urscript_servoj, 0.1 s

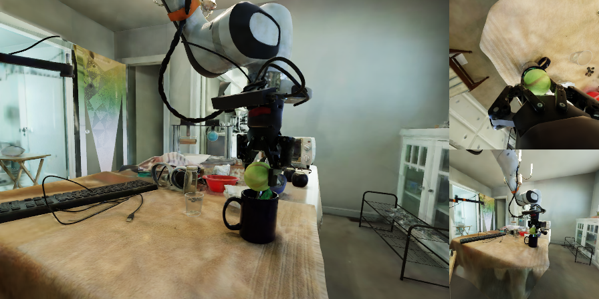R joints -5 20 1 -115 -1 133 -2, 593 -44 130, -3 0 -100, 4 100 0, 65. Camera 244 -309 233, 67 74 -9, 74 -67 4
servoj([-0.0908, 0.3456, 0.0172, -2.0044, -0.0186, 2.3169, -0.0305])
rq_move(68)

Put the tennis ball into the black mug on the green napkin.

servoj([-0.0890, 0.3667, 0.0158, -2.0212, -0.0230, 2.3867, -0.0263])
rq_move(183)
